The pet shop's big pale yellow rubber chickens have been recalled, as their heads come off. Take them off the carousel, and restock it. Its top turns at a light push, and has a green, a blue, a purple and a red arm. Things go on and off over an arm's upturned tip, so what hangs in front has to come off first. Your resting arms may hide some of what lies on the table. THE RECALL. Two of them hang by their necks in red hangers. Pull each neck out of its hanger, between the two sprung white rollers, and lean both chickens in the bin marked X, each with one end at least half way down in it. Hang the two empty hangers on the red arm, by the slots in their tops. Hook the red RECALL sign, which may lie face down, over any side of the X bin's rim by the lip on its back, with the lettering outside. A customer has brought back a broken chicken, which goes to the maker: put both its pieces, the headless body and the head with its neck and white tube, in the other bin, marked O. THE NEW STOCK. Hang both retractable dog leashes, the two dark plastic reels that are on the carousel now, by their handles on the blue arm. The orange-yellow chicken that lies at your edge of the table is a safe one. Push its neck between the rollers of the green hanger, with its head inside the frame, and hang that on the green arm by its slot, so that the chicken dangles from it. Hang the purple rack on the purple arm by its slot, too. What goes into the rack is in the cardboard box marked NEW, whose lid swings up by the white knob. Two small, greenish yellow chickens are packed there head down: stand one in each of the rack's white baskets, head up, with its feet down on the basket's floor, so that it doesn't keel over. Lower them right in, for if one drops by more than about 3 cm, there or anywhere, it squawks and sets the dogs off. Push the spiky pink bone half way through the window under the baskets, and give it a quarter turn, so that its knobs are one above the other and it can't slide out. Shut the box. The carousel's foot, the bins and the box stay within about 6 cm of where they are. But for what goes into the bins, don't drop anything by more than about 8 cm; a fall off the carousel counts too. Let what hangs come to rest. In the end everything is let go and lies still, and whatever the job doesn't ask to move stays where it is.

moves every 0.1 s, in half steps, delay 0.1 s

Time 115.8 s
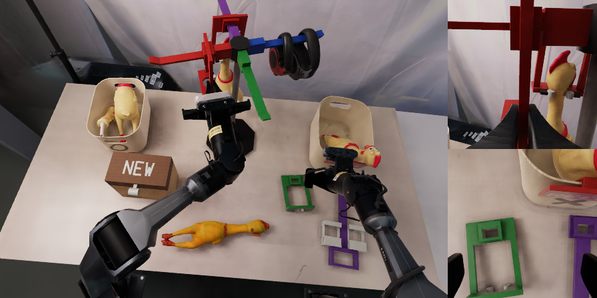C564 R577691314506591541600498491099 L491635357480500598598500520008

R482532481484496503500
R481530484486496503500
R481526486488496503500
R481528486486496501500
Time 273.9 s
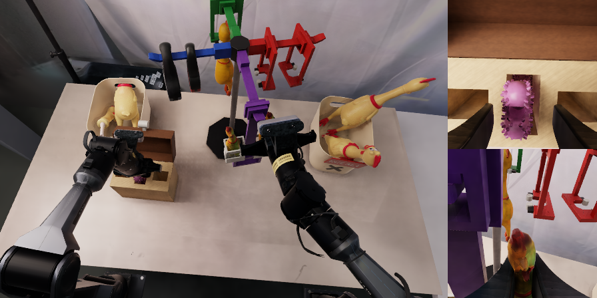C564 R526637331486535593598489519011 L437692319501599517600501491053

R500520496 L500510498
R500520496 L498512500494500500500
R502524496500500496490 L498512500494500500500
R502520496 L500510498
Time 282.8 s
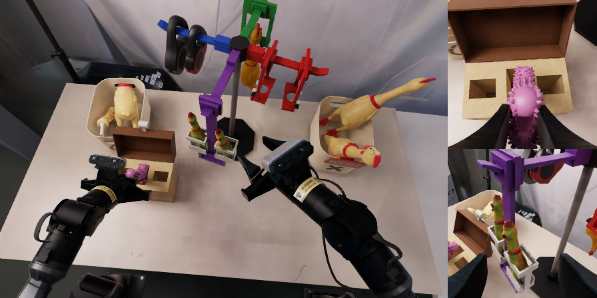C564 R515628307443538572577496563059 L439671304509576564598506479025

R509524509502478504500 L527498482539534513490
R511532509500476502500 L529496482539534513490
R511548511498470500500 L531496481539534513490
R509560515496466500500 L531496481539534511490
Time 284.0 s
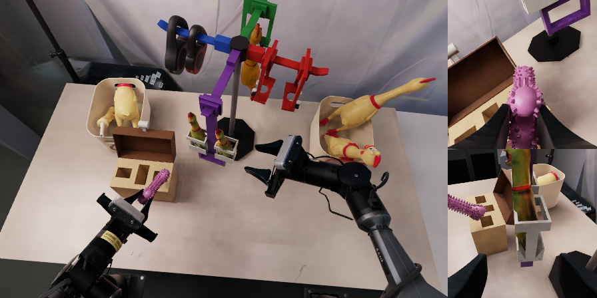C564 R518658315417542536540499592059 L450674295536541584574541447025

R485540533500490504500 L541494491529530506490
R479530534502492504500 L549496490533534507490
R467524533502494506500 L560498493539538509490
R458522531502496506500 L564502497539538511490
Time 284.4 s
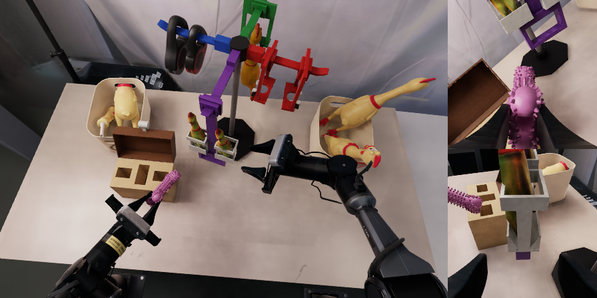C564 R516666320415543531535500594059 L457674294548531582563552443025

R452516528502498506500 L564502501541532515490
R452512530 L558498503541526517490
R454510530 L549496506544516523490
R454510530502504504500 L541496509544510525490
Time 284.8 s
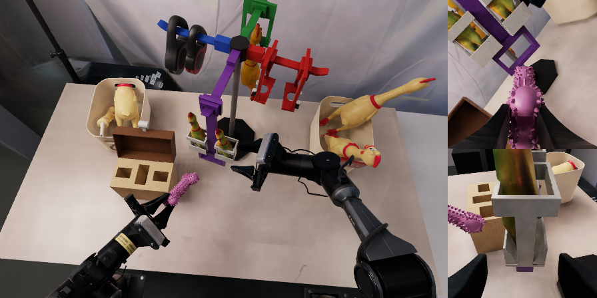C564 R508670322414543529532500595059 L467676294560522577546570445025

R468506525 L533496509542504527490
R484500519 L527496510540502529490
R493494517 L525496508539498533490
R497492514 L521496508539496533490
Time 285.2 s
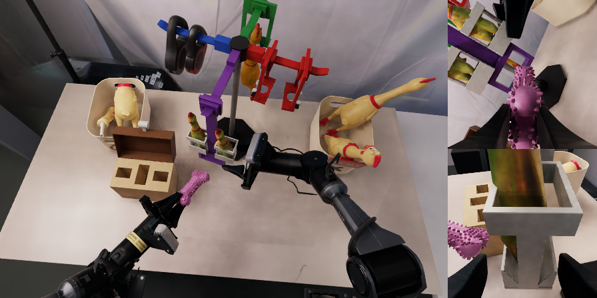C564 R504671323414543529532500595059 L473677295560516578529586459025

R497492514 L519496509537494533490
R497494514 L517490509534494529490
R499494512 L513488507528494522490
R498496506 L511488507526494522490
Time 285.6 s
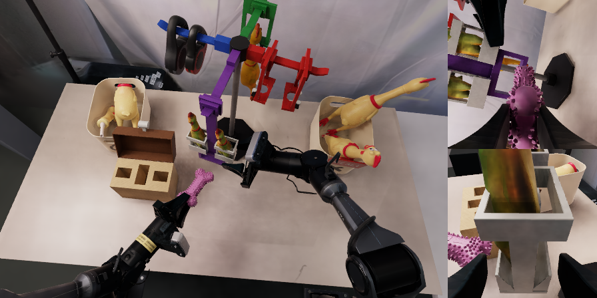C564 R504671324414542530533500594059 L476678295556515581512596474025

R500498502 L513488507528492524490
L510488505524494520490
L508488505521494516490
L506488505519494514490
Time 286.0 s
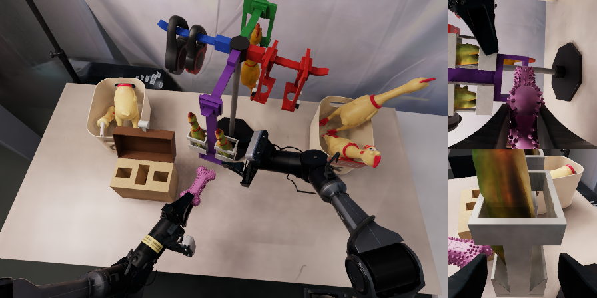C564 R504670325414541531534500594059 L478678296552514584500599484025

L504490504515496511490
L502488504510496505490
L500488502508498499490
L500488502506498498490
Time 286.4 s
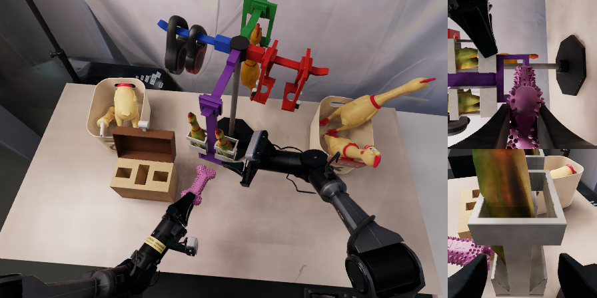C564 R504670325414541531534500594059 L479678296550513585494599488025

L500488502506500498490
L500490502
L500492502
L500494500
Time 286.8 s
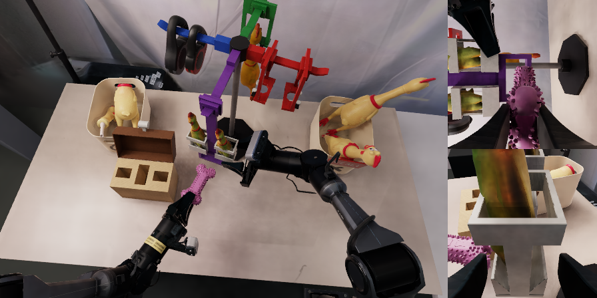C564 R504670325414541531534500594059 L479677296550512586495599490025

hold
hold
hold
hold
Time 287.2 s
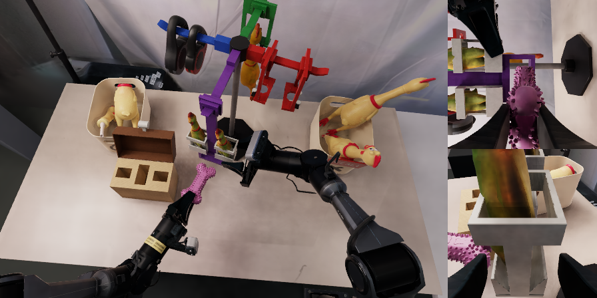C564 R504670325414541531534500594059 L479676296550510586496599490025

hold
hold
R500502500500500500495
R500500500500500500495
R500500500500500500492
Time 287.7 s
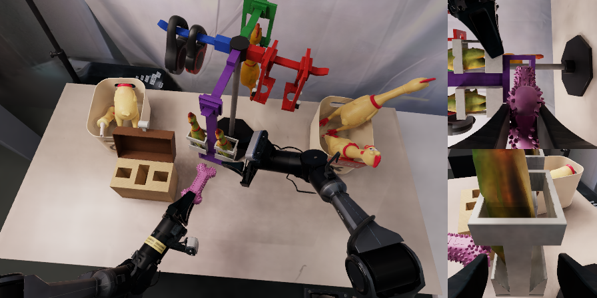C564 R504670325414541531534500594055 L479676296551510586496599490025

R500500500500500500492
R500500500500500500492
R500500500500500500492
R500500500500500500492
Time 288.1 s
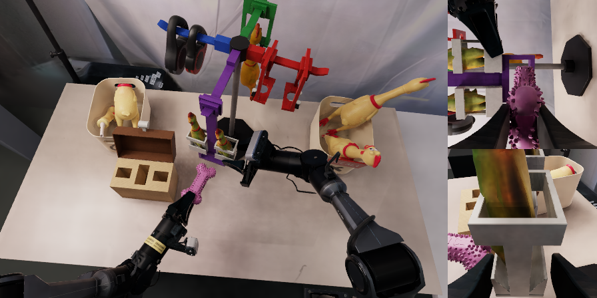C564 R504670325414541531534500594044 L479677296551511586496599490025

R500500500500500500492
R500500500500500500492
R500500500500500500492
R500500500500500500492
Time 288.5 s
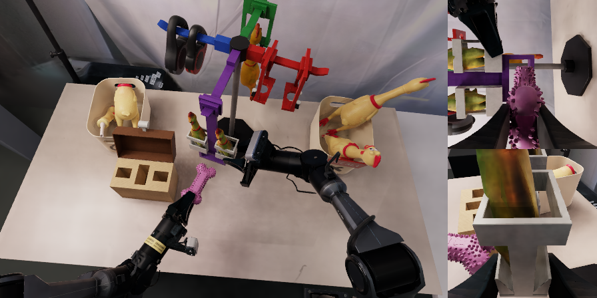C564 R504670325414541531534500594036 L479677296551511586496599490024

R500500500500500500495
R500500500500500500495
R500500500500500500506
hold
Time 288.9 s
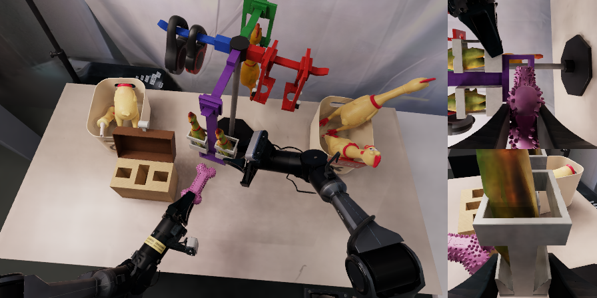C564 R504670325414541531534500594036 L479677296551511586496599490024

hold
hold
L505498510
L510498519
L516496527500498500490
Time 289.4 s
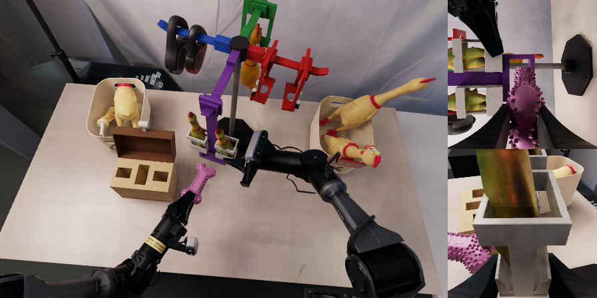C564 R504670325414541531534500594036 L479676297550510586495599491024

L522496528
L523496530
L521498530
L519500531
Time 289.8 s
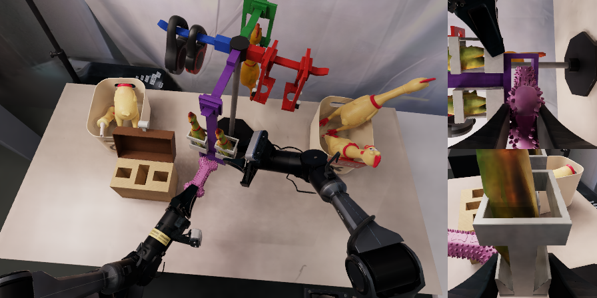C564 R504670325414541531534500594036 L481676302549510587495599491024

L519500531
L519500533
L519498533
L519498533
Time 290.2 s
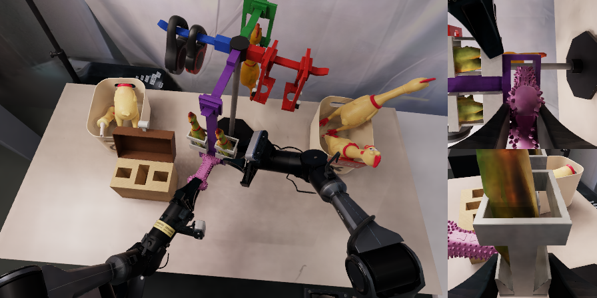C564 R504670325414541531534500594036 L483676307549510586495599491024

L519498533
L519500535
L517500533
L515502531
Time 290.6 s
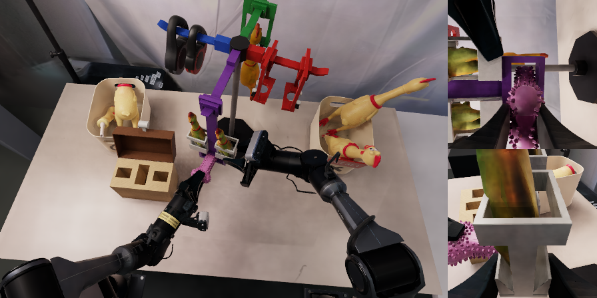C564 R504670325414541531534500594036 L485677312549511586495599491024

L510500519
L509500517
L509500517
L510500521
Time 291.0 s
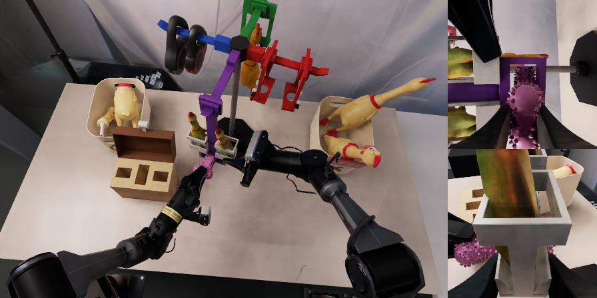C564 R504670325414541531534500594036 L486677315550511586495599490024

L510498521
L510498521
L507498517
L507498511
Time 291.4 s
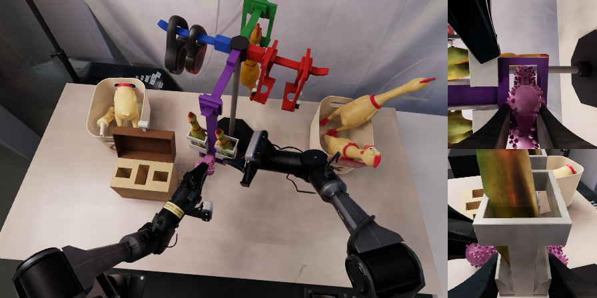C564 R504670325414541531534500594036 L487677318550511586495599490024

L504498506
L504498504
L504498504
L504498504
L502498504
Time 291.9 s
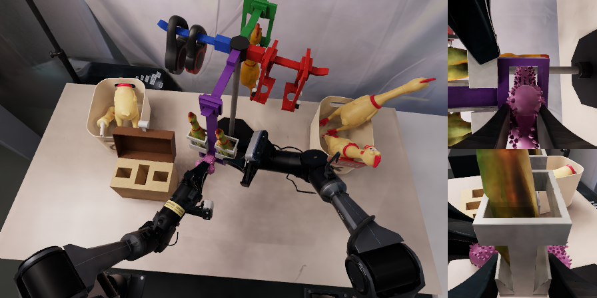C564 R504670325414541531534500594036 L488677319550511586495599490024

hold
hold
hold
hold
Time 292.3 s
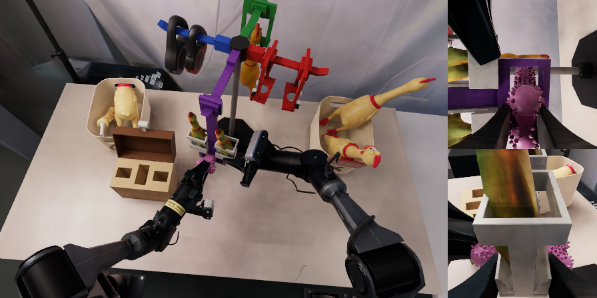C564 R504670325414541531534500594036 L488677319550511586495599490024

L500500500490496479490
L500500500476494456490
L500498500458492423490
L498496500446488400490
L500498500437488389490
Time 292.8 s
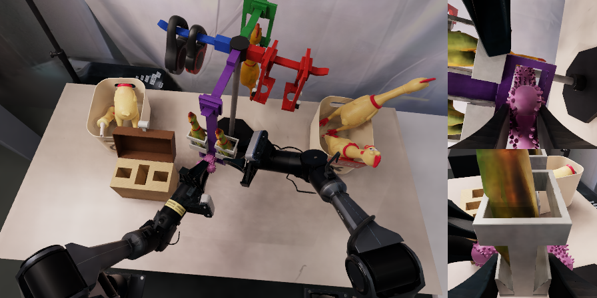C564 R504670325414541531534500594036 L488677319549510586529592472024

L500500498434488385490
L500504498432488385490
L500504498432488385490
L502504496442490398490
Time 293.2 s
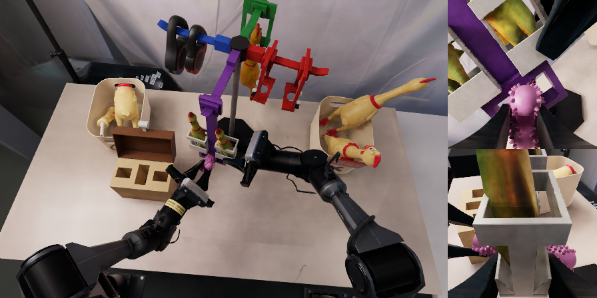C564 R504670325414541531534500594036 L488677319549510587577541452024

L502504496449492414490
L502504496470496448490
L504504496484498475490
L502504496496500494490
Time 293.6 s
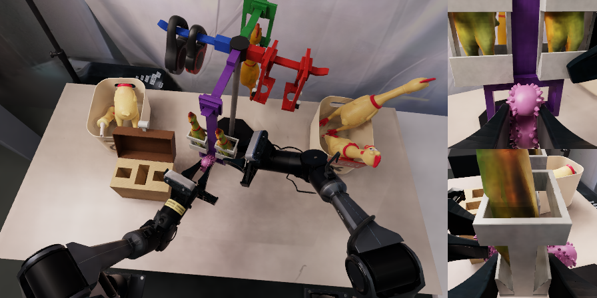C564 R504670325414541531534500594036 L488678319549511587587499451024

L502504496
L502504496
L502504496
L502504496
L502504496
L500502498
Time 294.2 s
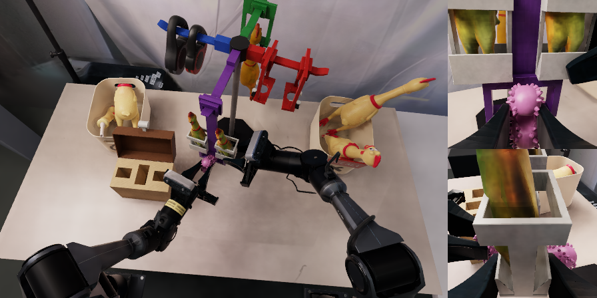C564 R504670325414541531534500594036 L488678319549511587587499451024

L500502498
hold
hold
R500500500500500500525 L498502498500500500536
R500500500500500500525 L498502500500500500536
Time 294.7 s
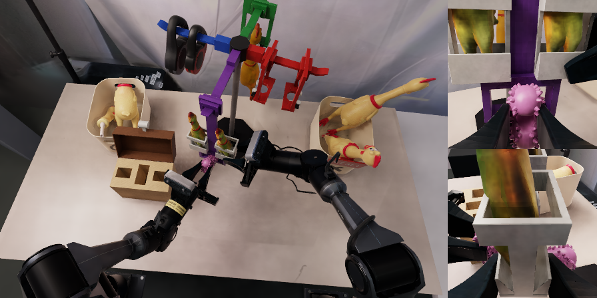C564 R504670325414541531533500594045 L488678319549511586587499451030

R500500500500500500515 L498502500500500500529
L498500502500498500509
hold
hold
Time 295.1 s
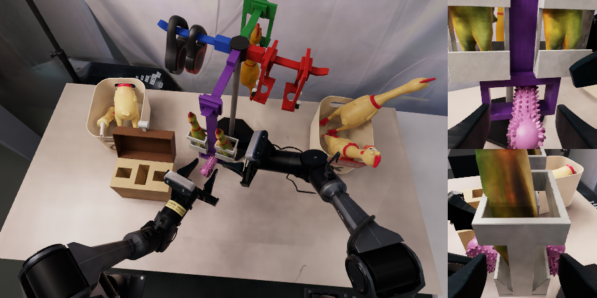C564 R504670325414541531533500594060 L488678319549511586587499451059

hold
R523490492 L493496487
R549478482 L484496473
R572470474498504500500 L477494466
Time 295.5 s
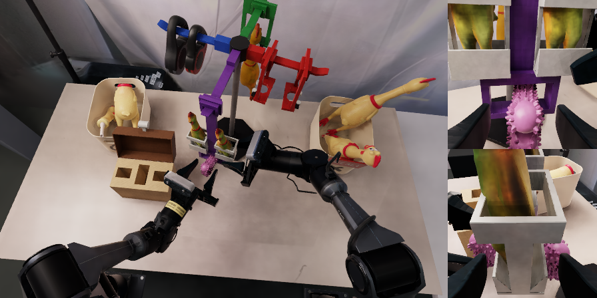C564 R506669325414541532535499594060 L487679317549512586587499451059

R579468465498508500500 L473490466500500498500
R581472463498510498500 L473488466
R581478463496522498500 L457484465494496496500
R581482465496534496500 L441482465486494497500
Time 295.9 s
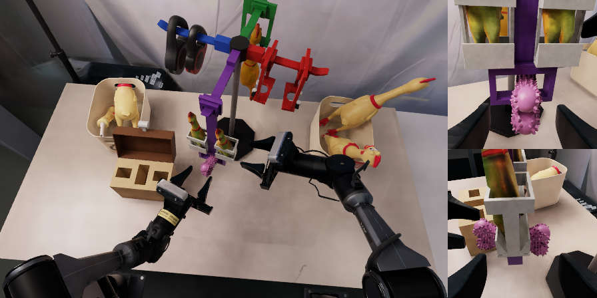C564 R520663321417541538542500591060 L483677311549511587587498451059

R582484467496544496500 L424484476478490496500
R586486473496548496500 L417488487472488498500
R563494485496534496500 L439496495478492500500
R563496485496534496500 L443496509476490502500
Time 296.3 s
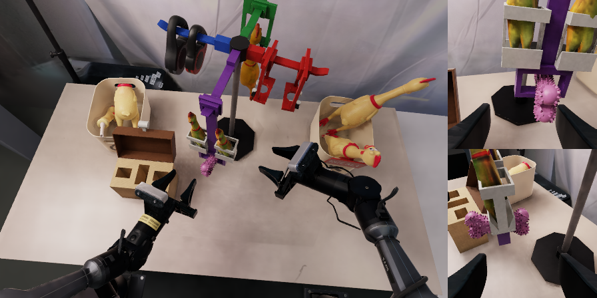C564 R532660316428542555561501579060 L470674308543520588590490458059

R569494482496538496500 L438490521474488502500
R557496483496532496500 L451486518480492502500
R563494483496536496500 L452482524480492506500
R573494480496542496500 L446480530479490508500
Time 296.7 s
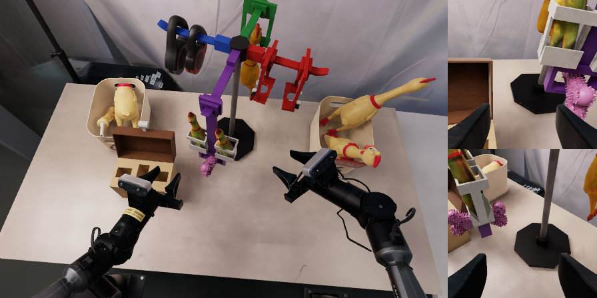C564 R540658313439544566574501567060 L461673312537531588593486466059

R586490477496550494500 L437476541473486512500
R594490476496552494500 L435476543467486515500
R596488476496552494500 L439480545465488519500
R596490474496552496500 L444486547463488519500
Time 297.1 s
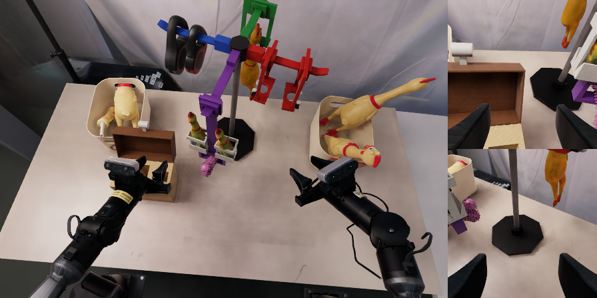C564 R553655309459546579589501546060 L451668319527546585596488476059

R596490474496554496500 L446490553464488521500
R592490474496552496500 L448490554465488519500
R569492482498538496500 L463496537475492514500
R559492485498532496500 L471496536479492512500
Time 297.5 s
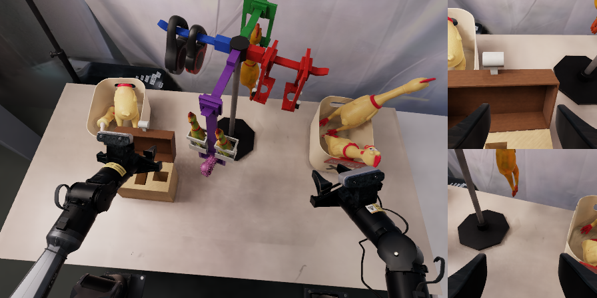C564 R566653305481549585598501521060 L444666328517562576598494483059

R553490488500530496500 L477496538483492509500
R553486490502530496500 L477494540483490509500
R550482492504526496500 L479494534487492509500
R534482495506516496500 L484496519491494507500
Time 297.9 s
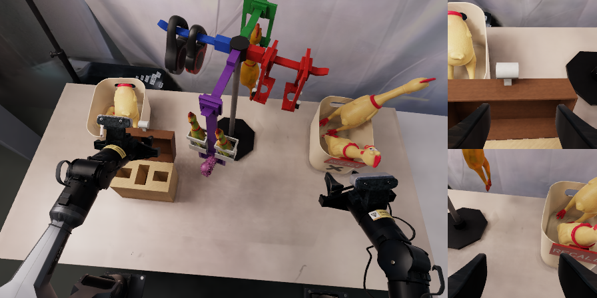C564 R573654303494552585600501506060 L442665334512569571599497486059

R526480496506512496500 L485496515492494505500
R524480498506512496500 L487494515492494505500
R524482498506512496500 L487494517492496505500
R524482496504512496500 L487494515492496505500
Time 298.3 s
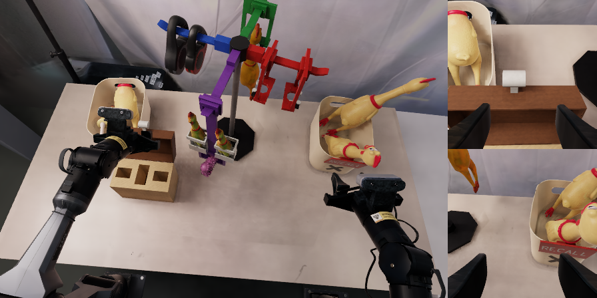C564 R577653302499553585600501500060 L441665338509572569599499488059

R522482496506510496500 L487496515492496505500
R520482496506510496500 L487496515492496505500
R516486497504508496500 L489496511494496504500
R512486499504506496500 L488496505496496502500
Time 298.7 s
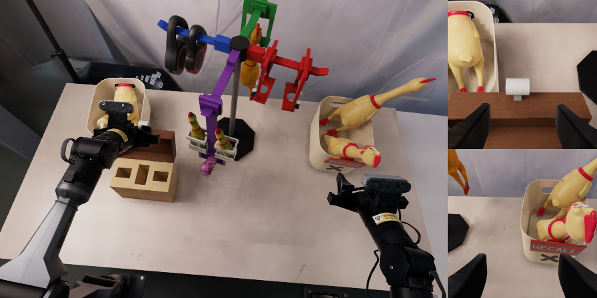C564 R579652301504552585600500495060 L440664340507574567599500489059

R508486501504502496500 L490496501
R504486502 L492496499
R502488500 L492496499
R500490500 L492496499
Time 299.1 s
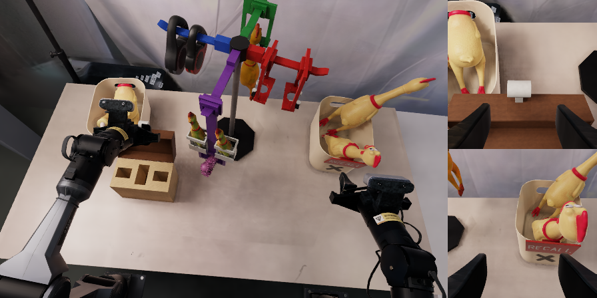C564 R580652301506552585600500494060 L440664341507574567599500490059

R500490500 L492496499
R500492500 L494498498
R502494500
R502496500
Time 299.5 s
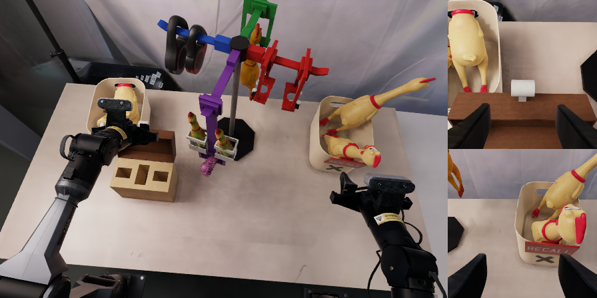C564 R580651301506552585600499494060 L439664340506575566600501491059

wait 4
L503516516
L502532528
L502532528
L502530530
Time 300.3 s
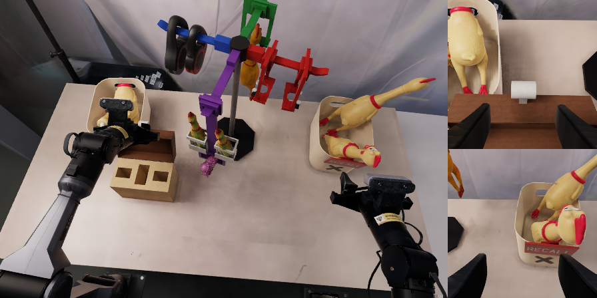C564 R580651301506551586600498494060 L439667343505575566600501491059

L504528528
L504528526
L504522520
L503518516
